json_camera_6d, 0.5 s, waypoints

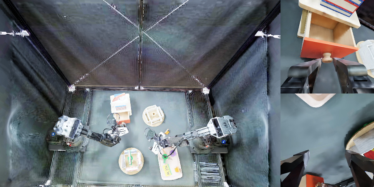R 81 360 1130, -50 32 80, -48 67 -57, 61. L -134 236 1207, 19 -38 91, 91 -27 -31, 22. Camera 1256, 2 -44 -90
{"right": {"position": [0.081, 0.360, 1.130], "rotation": [0.721, 0.669, 0.180, -0.478, 0.669, -0.569], "gripper": 0.061}, "left": {"position": [-0.134, 0.236, 1.207], "rotation": [-0.360, -0.885, -0.294, 0.913, -0.269, -0.307], "gripper": 0.022}}

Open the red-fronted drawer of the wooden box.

{"right": {"position": [0.081, 0.360, 1.130], "rotation": [0.721, 0.669, 0.180, -0.478, 0.669, -0.569], "gripper": 0.061}, "left": {"position": [-0.132, 0.256, 1.198], "rotation": [-0.371, -0.884, -0.284, 0.909, -0.283, -0.307], "gripper": 0.000}}
